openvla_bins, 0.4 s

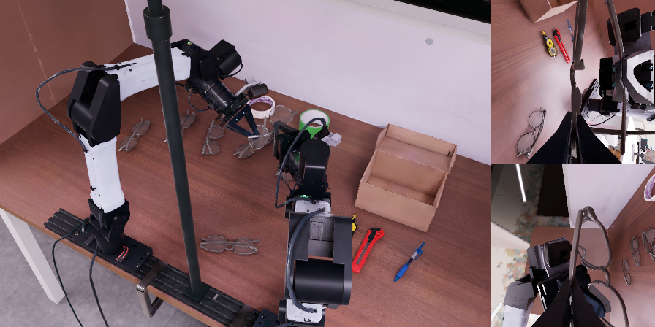R 74 -83 1097, -34 -72 61, 0 64 77, 3. L 19 -67 1128, 69 72 7, 22 -11 -97, 4. Camera 1021, 0 -70 -72

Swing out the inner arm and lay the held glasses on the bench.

131 138 115 111 108 129 0 129 141 142 162 166 130 0
